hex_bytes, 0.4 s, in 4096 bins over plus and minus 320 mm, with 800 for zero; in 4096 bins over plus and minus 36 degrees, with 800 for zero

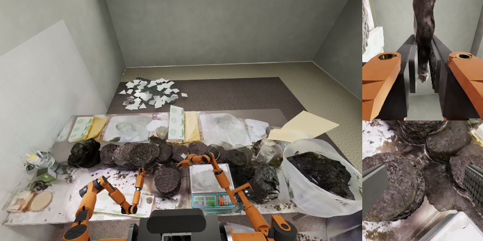R -43 1078 602, -50 77 40, 62 0 78, 71. L -323 1133 620, 7 -12 99, -1 -99 -12, 9. Camera 1447, -2 73 69, 100 3 0

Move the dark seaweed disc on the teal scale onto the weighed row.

8008008008008008000009FE5E28FA8EC7137BFE49
